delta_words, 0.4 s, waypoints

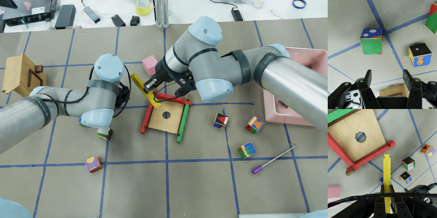R -81 619 357, -55 84 -2, -56 -38 -74, 14. L -301 705 382, -46 87 20, -40 0 -92, 65. Camera 801, -4 91 41, 100 4 0

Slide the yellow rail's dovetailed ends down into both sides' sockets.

R right 24 down 99 near 84 tipaway 6 ccw 18 tipright 24 close 13 L right 0 tipaway 0 close 1
